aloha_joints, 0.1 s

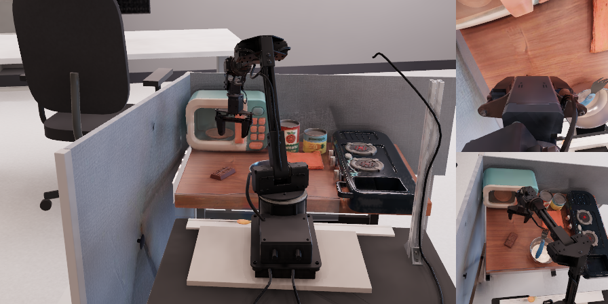R joints 15 28 -9 2 71 29, 378 105 98, -3 2 -100, -27 -96 -1, 50. Camera -999 53 566, 93 4 -36, 5 -100 0
[0.260, 0.490, -0.166, 0.035, 1.246, 0.499, 0.98]

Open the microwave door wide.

[0.232, 0.523, -0.351, -0.021, 1.225, 0.296, 1.00]
